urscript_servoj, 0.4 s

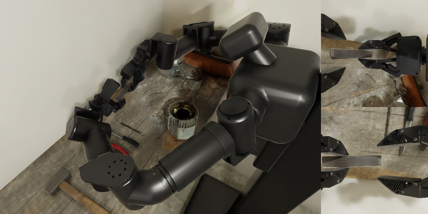R joints -81 -15 81 -100 17 74 71, 546 40 138, 41 15 -90, 90 10 42, 27. L joints 104 115 95 -95 40 -7 -39, 531 130 154, 31 -82 -49, -90 -9 -42, 59. Camera -19 613 816, 38 -58 -72, -85 -53 -1
servoj([-1.4136, -0.2613, 1.4121, -1.7452, 0.2933, 1.2941, 1.2400]) # right
rq_move(188) # right
servoj([1.8220, 2.0107, 1.6589, -1.6635, 0.6989, -0.1287, -0.6790]) # left
rq_move(110) # left

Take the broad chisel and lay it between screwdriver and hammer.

rq_move(255) # right
servoj([1.8225, 2.0510, 1.6538, -1.6561, 0.6889, -0.1004, -0.6585]) # left
rq_move(123) # left
